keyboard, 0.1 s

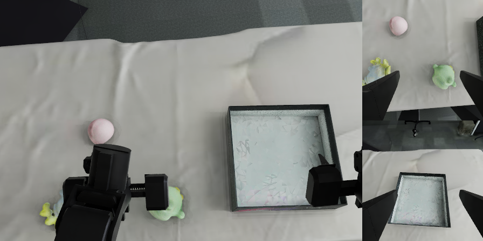R 282 613 178, -8 66 75, 100 1 9, 86. L -113 739 162, 4 89 46, 100 -5 2, 86. Camera 944, 0 93 37, 100 0 0

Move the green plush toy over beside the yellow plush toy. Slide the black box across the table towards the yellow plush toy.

L> d19 f26 s5 k4 j1
